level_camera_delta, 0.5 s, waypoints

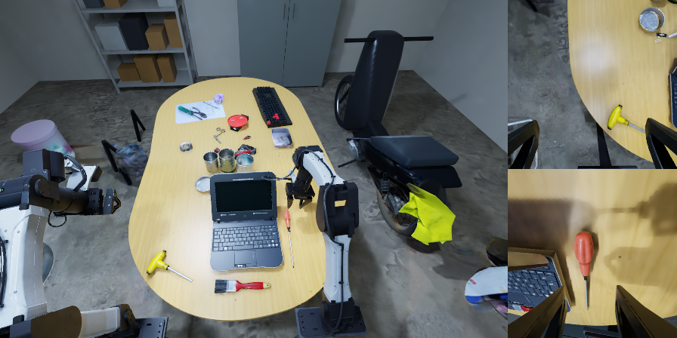R 160 782 503, -16 96 -22, 98 17 5, 47. L -445 555 361, -3 88 48, 100 1 6, 98. Camera 873, 0 75 67, 100 0 0

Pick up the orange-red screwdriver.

R482557503501501500499
